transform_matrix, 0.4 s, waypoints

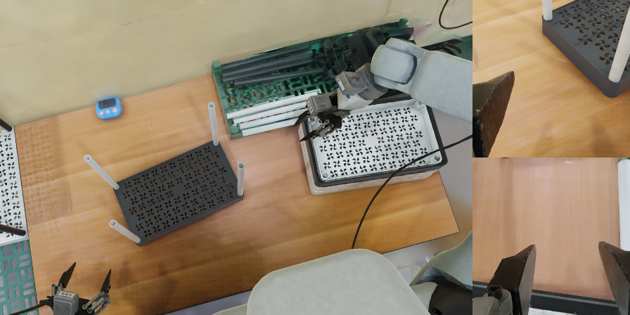R 451 -175 136, -4 59 -80, 100 8 0, 41. L 250 375 148, 79 -37 -48, -42 -91 0, 81. Camera 91 83 1208, 30 -8 -95, -25 -97 0
right matrix: -0.063 0.997 -0.041 0.451 0.802 0.075 0.592 -0.175 0.594 0.005 -0.805 0.136; gripper: 0.041
left matrix: 0.438 -0.423 0.794 0.250 -0.205 -0.906 -0.369 0.375 0.875 -0.001 -0.484 0.148; gripper: 0.081

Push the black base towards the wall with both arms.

right matrix: -0.137 0.985 -0.102 0.429 0.785 0.171 0.595 -0.070 0.604 0.002 -0.797 0.092; gripper: 0.049
left matrix: 0.514 -0.455 0.727 0.249 -0.266 -0.890 -0.369 0.316 0.815 -0.004 -0.579 0.072; gripper: 0.071
